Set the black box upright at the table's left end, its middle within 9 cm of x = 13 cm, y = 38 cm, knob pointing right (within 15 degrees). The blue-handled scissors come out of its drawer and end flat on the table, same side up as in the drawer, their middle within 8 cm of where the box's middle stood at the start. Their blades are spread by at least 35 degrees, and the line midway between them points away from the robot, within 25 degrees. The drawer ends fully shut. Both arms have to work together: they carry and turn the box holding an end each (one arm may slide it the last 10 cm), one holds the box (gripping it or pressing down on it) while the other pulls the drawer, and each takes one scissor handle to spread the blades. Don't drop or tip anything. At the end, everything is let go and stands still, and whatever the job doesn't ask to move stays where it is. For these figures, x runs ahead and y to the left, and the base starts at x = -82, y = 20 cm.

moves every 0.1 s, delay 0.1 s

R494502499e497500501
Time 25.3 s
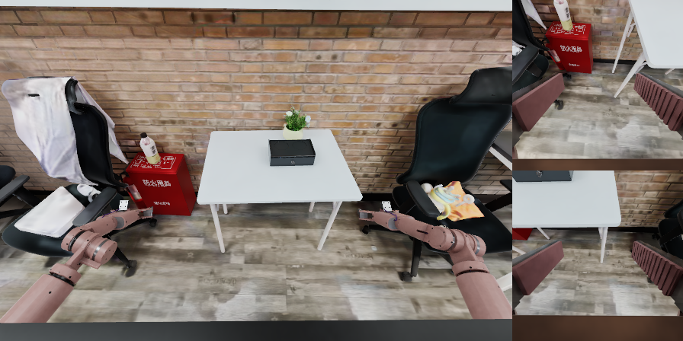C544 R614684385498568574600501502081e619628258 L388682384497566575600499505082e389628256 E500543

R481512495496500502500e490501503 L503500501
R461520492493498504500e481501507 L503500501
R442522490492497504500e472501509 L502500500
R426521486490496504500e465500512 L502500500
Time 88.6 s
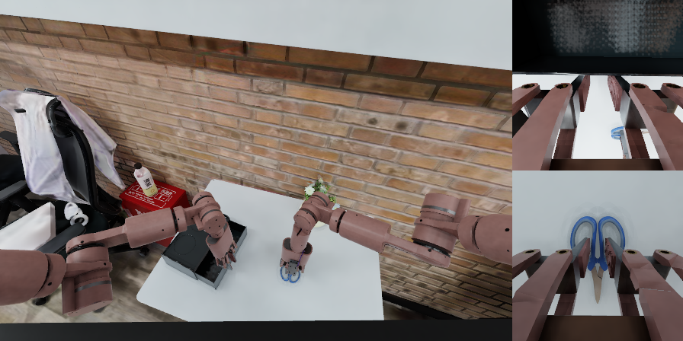C544 R534710334500600502404499527019e588605305 L479703338515599493541500591023e418608303 E500543

L492500503
L489500505
L487500506
L492501504
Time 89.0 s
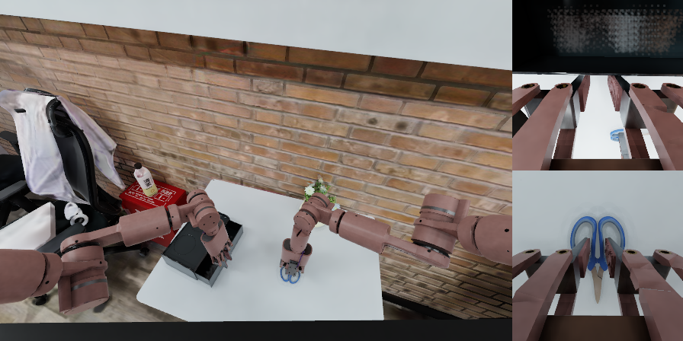C544 R534710334500600502404499527019e588605304 L475703340515599493541500591023e415608304 E500543

R500500500500500500514 L492501503
R500500500500500500508 L489500505
R500500500500500500505 L487500506
L492500504
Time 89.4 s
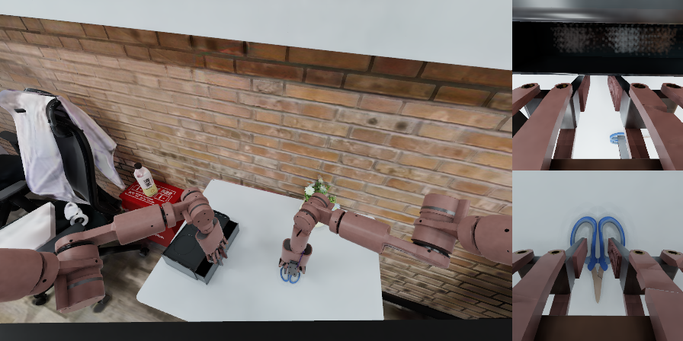C544 R534710334500600502404499527027e588605304 L470703342515599493541500591023e412608304 E500543

L492500503
L489500505
L487500506
L492500503
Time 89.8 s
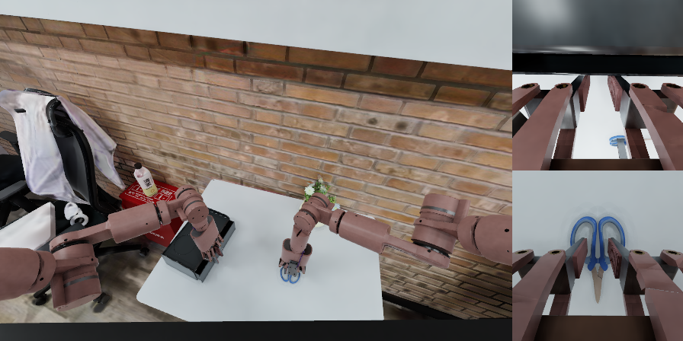C544 R534710334500600502404499527027e588605304 L466703344515599493541500591023e409609305 E500543

R500495500 L492501504
R500490500 L488500505
R500493501 L492500503
R500493501 L495501502
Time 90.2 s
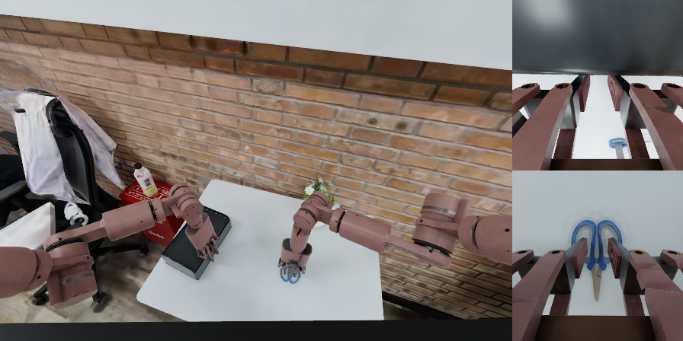C544 R533708333500600501403499526027e589605305 L463702346515599493541500591023e406608305 E500543

R500489500 L493500503
R500488500 L495500502
R500489501
R500494501
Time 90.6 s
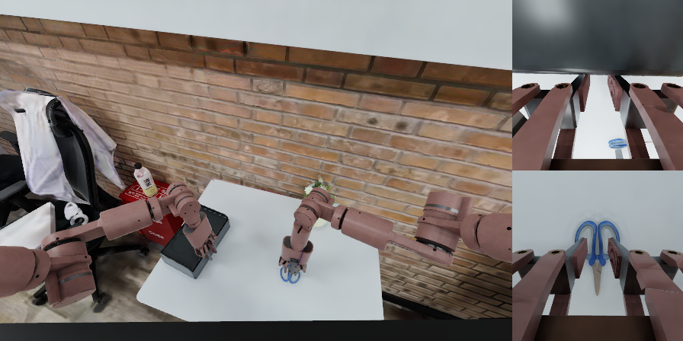C544 R533704333500600501403499526027e590604306 L461702346516599493541500591023e405608306 E500543

R500494500500501500507 L503495499
R500491500500501500507 L506490498
R500493501500500500505 L505492498
R501492500500500500506 L504491498500500500508
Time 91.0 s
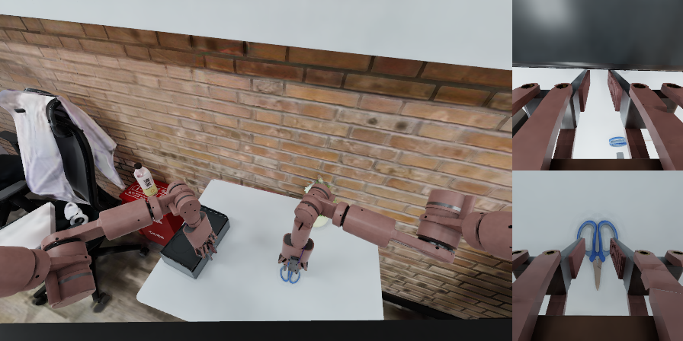C544 R533700333500600501404500527033e591604307 L462700345515599493541501591023e405608306 E500543

R500490500500500500505 L505489498500500500508
R500493501 L504492499500500499505
R500493500500500500506 L504491499500500500513
R500491500500500500506 L504488498500500500513
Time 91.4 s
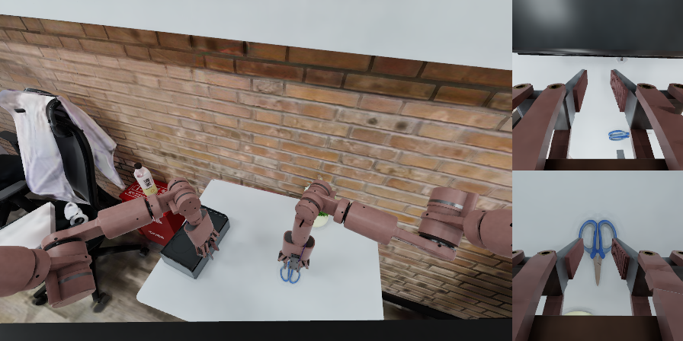C544 R533696333500600501404500527038e592603308 L463696345515599492540501591035e405608306 E500543

R500493500 L504490499500500500508
R500497500 L501497500
hold
hold
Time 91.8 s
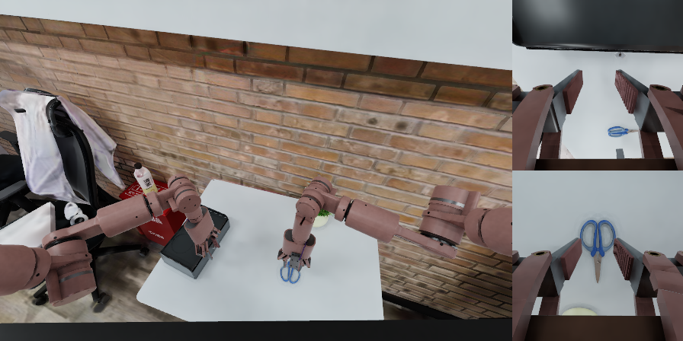C544 R533695333500600501404500527041e593603308 L464693345515599493541501591042e405608307 E500543

hold
B501501495
B502503489
B502505484
B503507482
B503508481
B503508480
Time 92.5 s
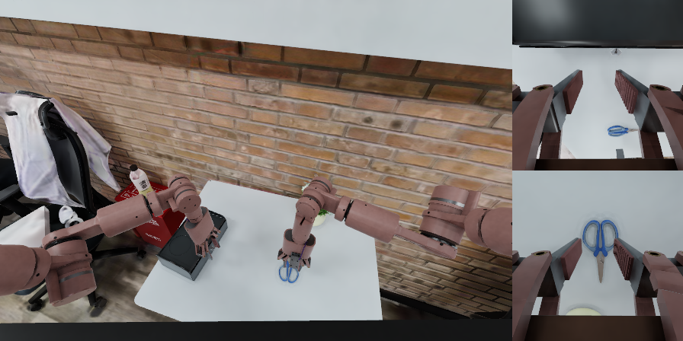C544 R533695333500600501404500527041e593603308 L464693345515599493541501591042e405608306 E500543

B503508480
B503508480
B502508480
B502508480
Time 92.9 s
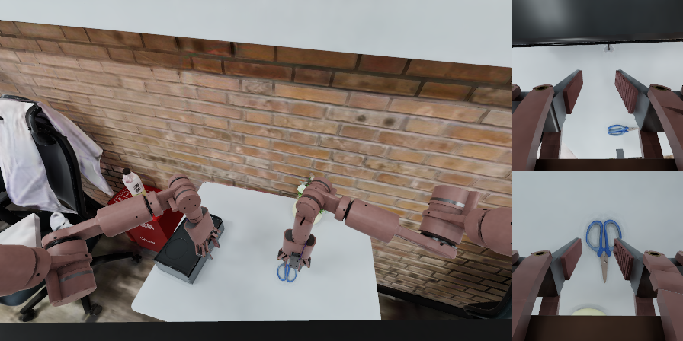C544 R533695333500600501404500527041e593603308 L464693345515599493541501591042e405608306 E500543

B502508480
B502508480
B502508480
B502508480
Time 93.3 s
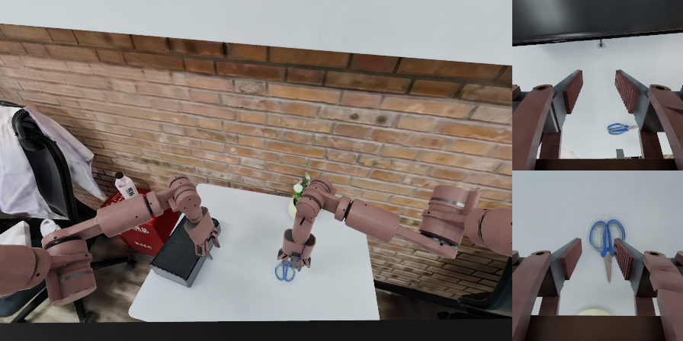C544 R533695333500600501404500527041e593603308 L464693345515599493541501591042e405608306 E500543

B502508480
B503508480
B503509480
B503509480
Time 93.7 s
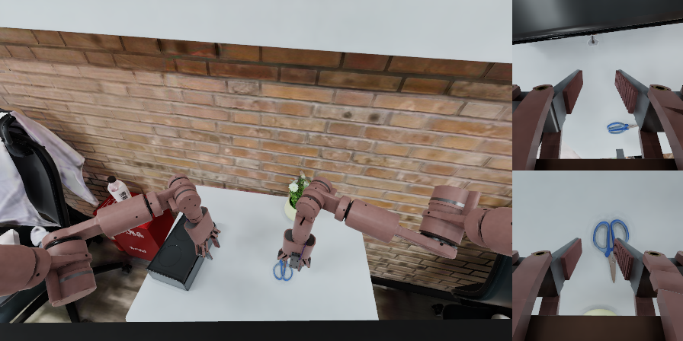C544 R533695333500600501404500527041e593603308 L464693345515599493541501591042e405608306 E500543

B503508479
B503508480
B503508480
B503508480
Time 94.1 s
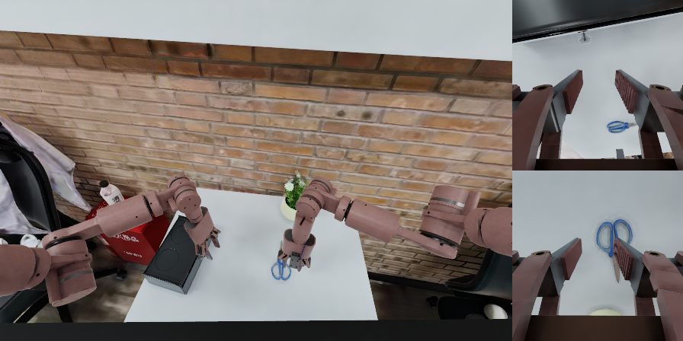C544 R533695333500600501404500527041e593603308 L464693345515599493541501591042e405608306 E500543

B503508480
B503508480
B503508479
B503508479
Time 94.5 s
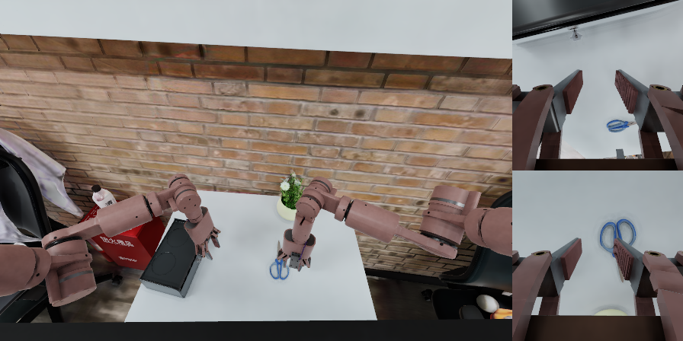C544 R533695333500600501404500527041e593603308 L464693345515599493541501591042e405608306 E500543

B503508480
B503508480
B503508480
B503508480
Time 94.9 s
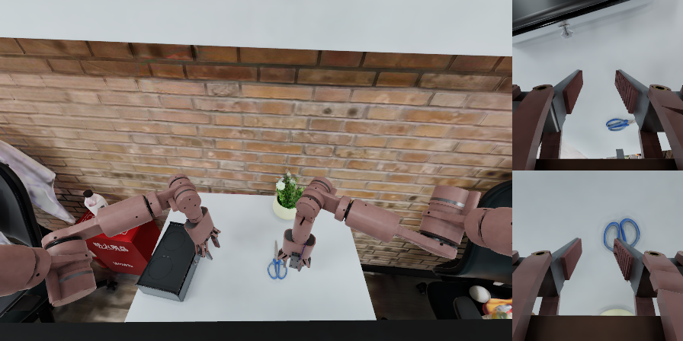C544 R533695333500600501404500527041e593603308 L464693345515599493541501591042e405608306 E500543

B504508480
B504508480
B504509480
B503509480
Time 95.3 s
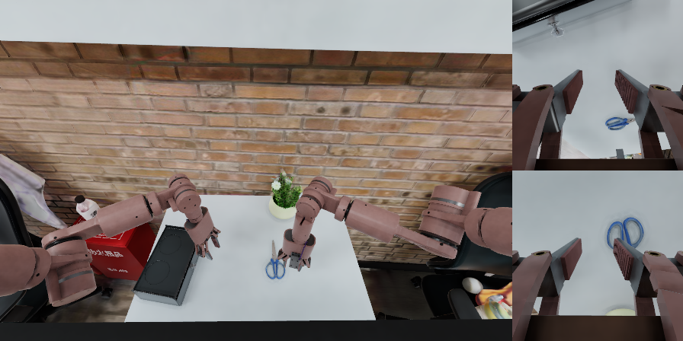C544 R533695333500600501404500527041e593603308 L464693345515599493541501591042e405608306 E500543

B503509480
B503508480
B503508480
B503508480
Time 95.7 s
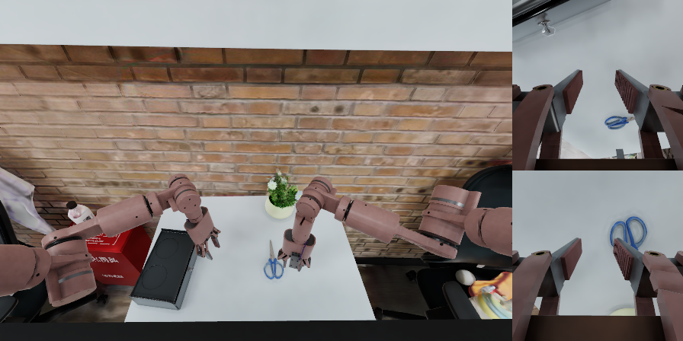C544 R533695333500600501404500527041e593603308 L464693345515599493541501591042e405608306 E500543

B503508479
B503508480
B503508480
B503509480
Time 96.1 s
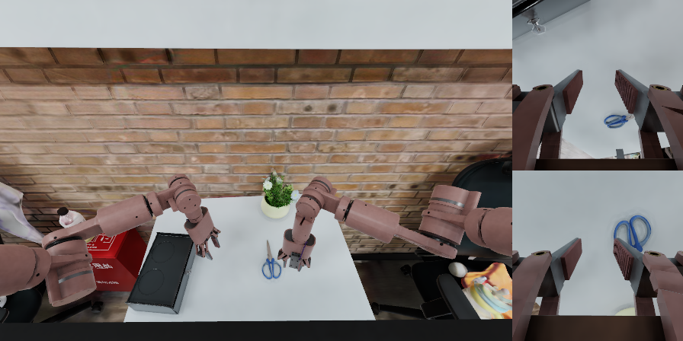C544 R533695333500600501404500527041e593603308 L464693345515599493541501591042e405608306 E500543

B503509480
B503509480
B503508480
B503508479
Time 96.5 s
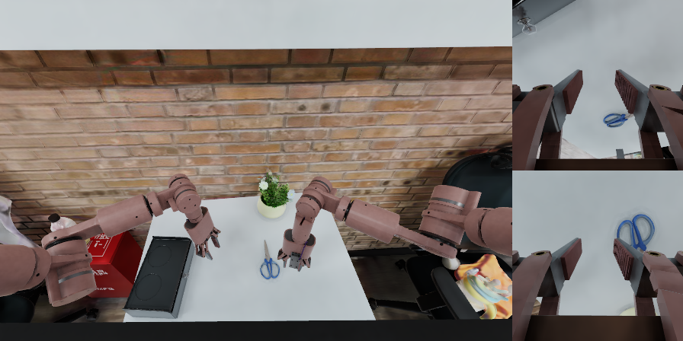C544 R533695333500600501404500527041e593603308 L464693345515599493541501591042e405608306 E500543

B503508480
B503506485
B502504491
hold
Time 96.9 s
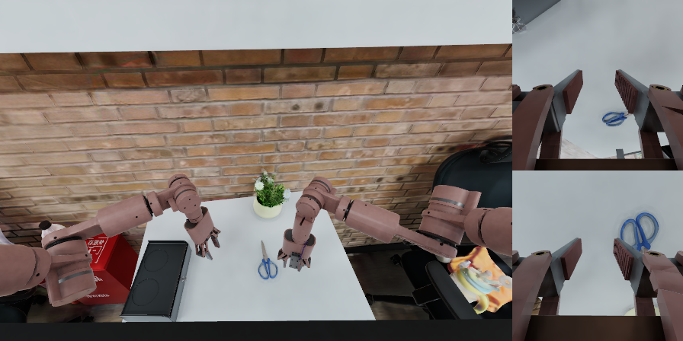C544 R533695333500600501404500527041e593603308 L464693345515599493541501591042e405608306 E500543

hold
hold
hold
hold
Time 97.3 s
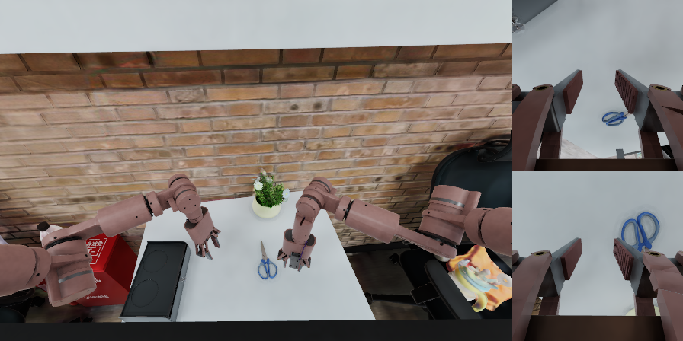C544 R533695333500600501404500527041e593603308 L464693345515599493541501591042e405608306 E500543

Re500500500
R498500501500503500500e499501499
R496500501500506501500e498502498
R494501500501507502500e499503497
R493501500501509501500e497503496
R492501500501512501500e495504495
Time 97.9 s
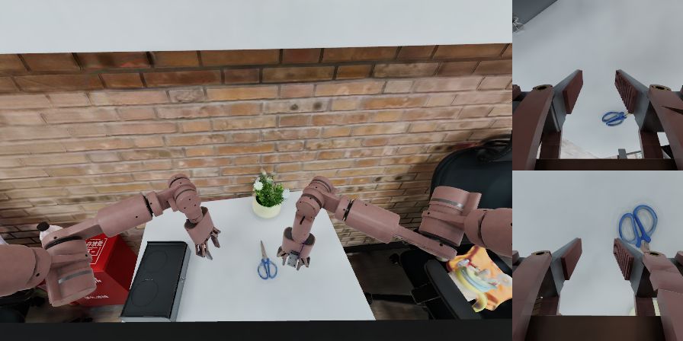C544 R532694334499600502407498536041e592603307 L464693345515599493541501591042e405608306 E500543

R490501500501514502500e496505494
R490501500501516503500e496505493
R489501500502518503500e495506492
R489501501501519503500e493506492
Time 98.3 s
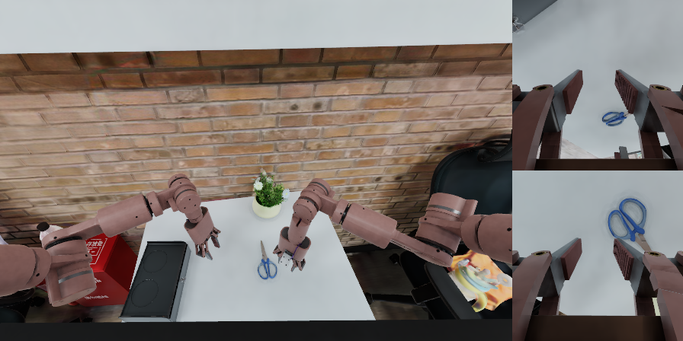C544 R528695334496600506421494560041e589605304 L464693345515599493541501591042e405608306 E500543

R488501501501521503500e492505491
R488501501501523503500e492506490
R488501501501523504500e492506490
R489501501500524504500e493506489
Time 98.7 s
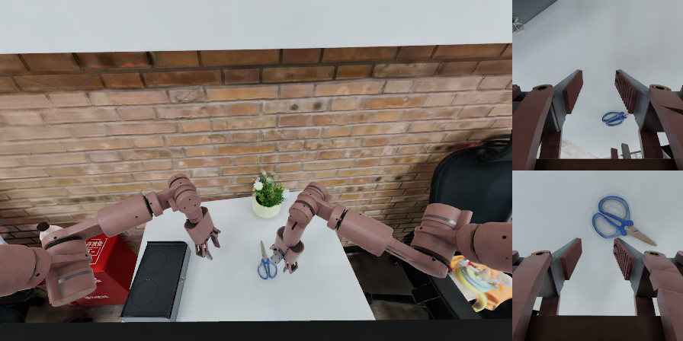C544 R523695335494599509443489582041e587608301 L464693345515599493541501591042e405608306 E500543

R490501501500525504500e491506489
R490501502500526504500e492506488
R491501502500527504500e491505488
R492501501500528505500e492505488
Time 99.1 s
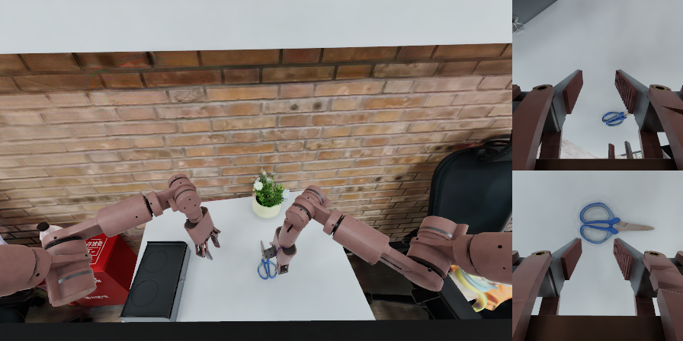C544 R519696336492599513487486598041e583610295 L464693345515599493541501591042e405608306 E500543

R494502501499527505500e493505488
R496503501499527504500e491504488
R496502501499528504500e491503488
R497502501499527504500e492503489
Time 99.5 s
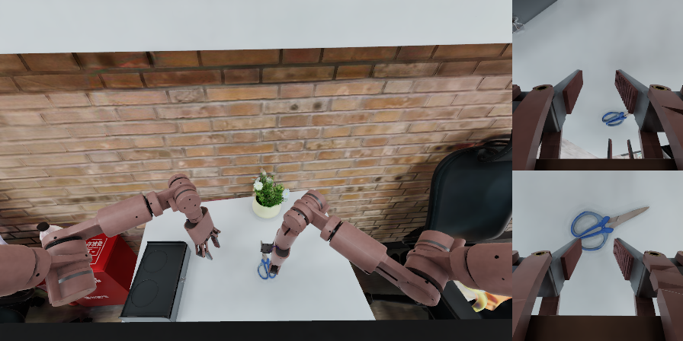C544 R516697337491598516532488594041e579612290 L464693345515599493541501591042e405608306 E500543

R499503501499526504500e492503489
R500503501499526504500e492503489
R501503501499526503500e492502489
R502503500499524503500e493501490
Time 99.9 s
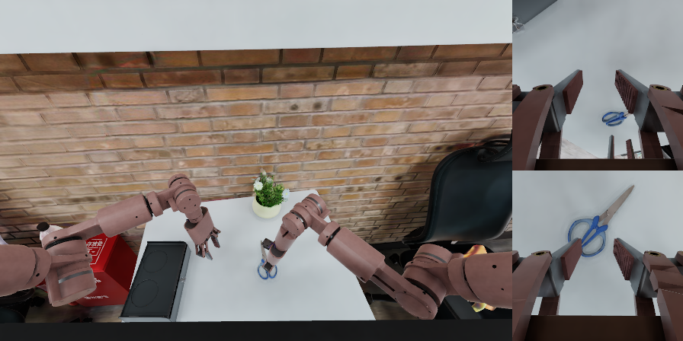C544 R517698339492598519568492573041e576614285 L464693345515599493541501591042e405608306 E500543

R503504499499523503500e494502490
R504504500499522503500e494501491
R503503499499519503500e495501492
R504504499499518502500e495501493
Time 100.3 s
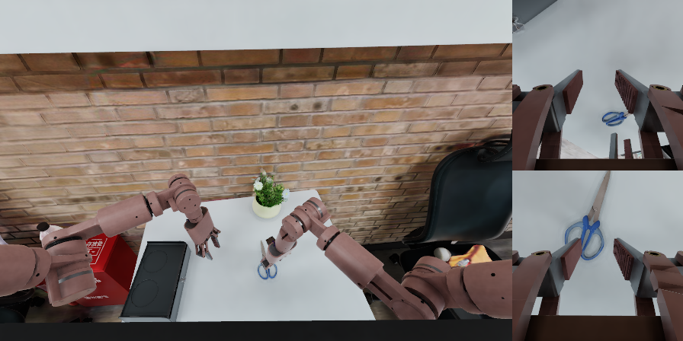C544 R518699339494598519589496546042e573614281 L464693345515599493541501591042e405608306 E500543

R504504499499516501500e495500494
R504503499499513501500e496500494
R503502499500512502500e497501494
R502502499500510501500e498501495
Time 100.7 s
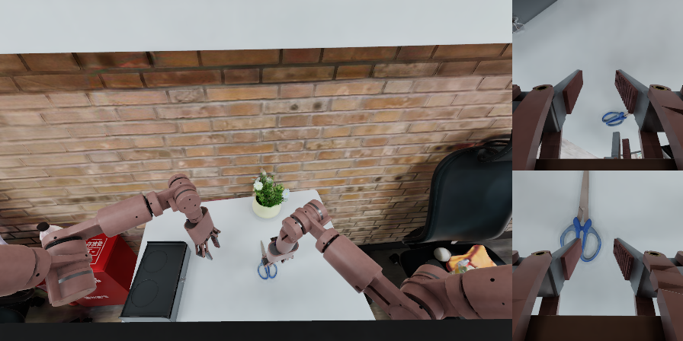C544 R520701339496598520597499525042e572614279 L464693345515599493541501591042e405608306 E500543

R502502499499506500500e498500498
R501500499500503501500e500500498
Re501501498
hold
